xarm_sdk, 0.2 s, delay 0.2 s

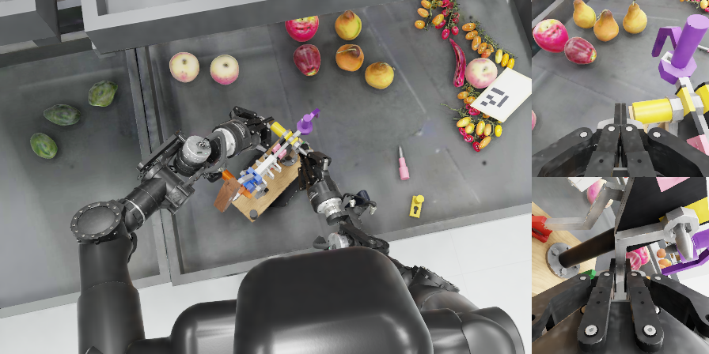R 431 -94 148, 93 24 -28, 36 -38 85, 10. L 488 -11 219, 45 -62 -64, -83 -56 -4, 0. Camera 95 30 1314, 23 -2 -97, -9 -100 0
right.set_servo_cartesian([430.7, -94.3, 148.3, 108.0, -26.3, 96.5])
right.set_gripper_position(99)
left.set_servo_cartesian([487.5, -11.1, 219.0, -176.3, -50.4, -58.8])
left.set_gripper_position(0)

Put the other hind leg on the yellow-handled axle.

right.set_servo_cartesian([430.8, -94.2, 148.3, 108.0, -26.3, 96.5])
right.set_gripper_position(245)
left.set_servo_cartesian([487.8, -11.0, 219.1, -176.2, -50.5, -58.8])
